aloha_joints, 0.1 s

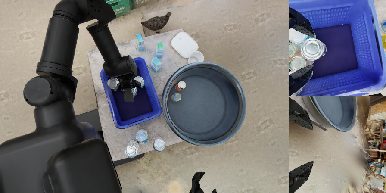R joints 7 -8 -19 -116 12 46 41, 482 -348 205, 78 19 -59, 25 -97 1, 95. L joints 89 114 34 -128 20 36 -17, 205 263 84, -3 -17 -99, -98 18 0, 86. Camera 239 81 1113, 4 11 -99, 95 -30 1
[1.556, 1.989, 0.587, -2.236, 0.352, 0.635, -0.291, 0.91, 0.125, -0.136, -0.331, -2.018, 0.204, 0.811, 0.714, 1.00]

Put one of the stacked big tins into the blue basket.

[1.468, 1.935, 0.585, -2.335, 0.371, 0.703, -0.336, 0.90, 0.125, -0.136, -0.331, -2.018, 0.204, 0.811, 0.714, 1.00]
